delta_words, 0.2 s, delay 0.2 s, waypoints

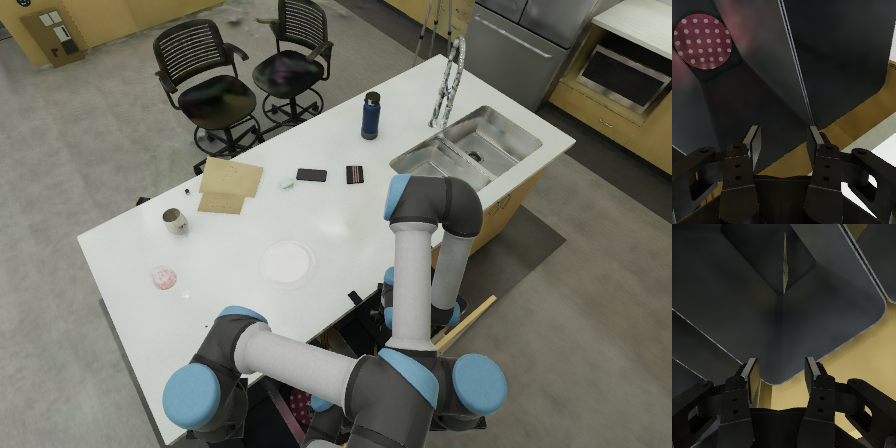R 187 1346 422, -1 96 -26, 100 0 -5, 40. L -67 1318 154, -55 81 22, -83 -48 -28, 40. Camera 1338, 0 84 55, 100 0 0

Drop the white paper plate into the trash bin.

R right 1 tipaway 0 close 1 L right 2 up 4 away 8 tipaway 0 open 1
